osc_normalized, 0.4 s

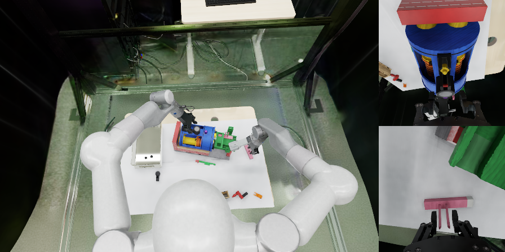R 431 -329 58, 0 0 -100, 97 23 0, 25. L 511 -22 227, -12 -47 -87, 97 -24 0, 43. Camera 30 4 1229, 43 -1 -90, -6 -100 -2

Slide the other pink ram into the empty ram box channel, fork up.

[0.000, 0.000, -0.002, 0.000, 0.000, 0.011, 1.00, 0.000, 0.000, 0.000, 0.000, 0.000, 0.000, -0.19]
